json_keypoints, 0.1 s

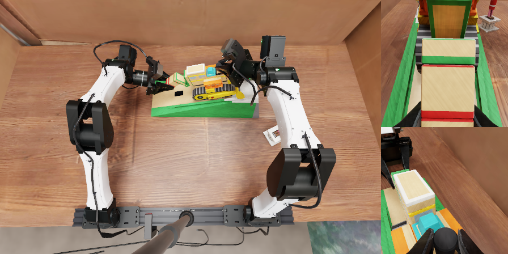R 476 -135 242, 50 70 -51, 85 -50 15, 17. L 481 38 125, -3 -95 -30, -100 3 2, 32. Camera 53 -33 850, 33 0 -95, -1 -100 0
{"right": {"points": [415.8, -219.2, 303.1, 460.4, -125.9, 239.4, 492.2, -144.8, 245.1]}, "left": {"points": [484.6, 152.3, 160.4, 454.7, 38.5, 125.1, 506.5, 37.1, 123.9]}}

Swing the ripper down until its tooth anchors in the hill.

{"right": {"points": [415.9, -219.2, 302.9, 467.9, -130.3, 240.6, 484.9, -140.4, 243.6]}, "left": {"points": [483.4, 143.7, 128.7, 454.9, 32.0, 86.9, 504.2, 31.3, 84.6]}}
